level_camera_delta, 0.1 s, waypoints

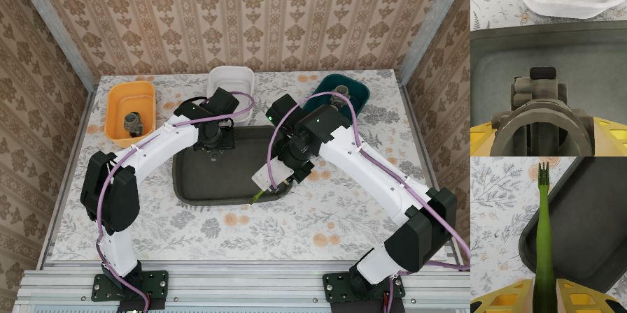R 78 748 386, -25 97 8, -66 -23 71, 16. L -94 823 528, 2 92 39, 100 -3 2, 59. Camera 956, -4 86 50, 100 5 0

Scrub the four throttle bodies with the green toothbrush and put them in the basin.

R504484502518500490484 L482506518511496504459
